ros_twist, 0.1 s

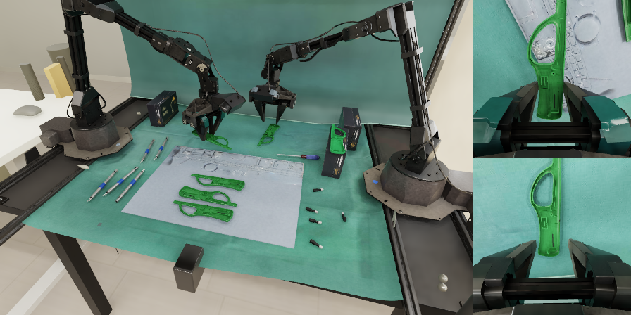R 238 -66 57, 1 1 -100, 11 99 1, 41. L 57 98 73, 0 2 -100, -93 38 1, 31. Camera -630 -188 493, 79 22 -57, 27 -96 -1

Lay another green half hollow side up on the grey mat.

right_twist: {linear: {x: 0.000, y: 0.000, z: 0.000}, angular: {x: 0.00, y: 0.00, z: 0.00}}
right_gripper: {position: 0.042}
left_twist: {linear: {x: -0.139, y: -0.082, z: -0.008}, angular: {x: -0.03, y: -0.02, z: 0.78}}
left_gripper: {position: 0.021}
